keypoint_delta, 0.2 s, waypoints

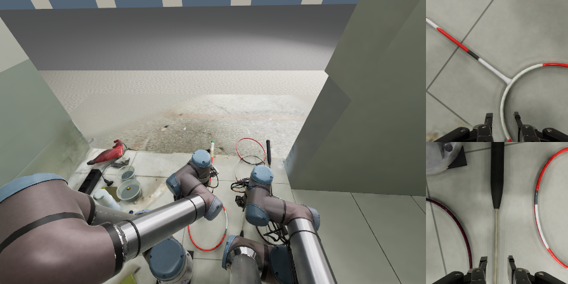R 184 824 353, -1 100 2, -96 -2 27, 28. L -45 837 438, -4 100 3, 56 5 -83, 28. Camera 913, 2 72 70, 100 -2 0

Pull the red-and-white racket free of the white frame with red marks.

R500498500496501501504501499 L500497501503500496498499503
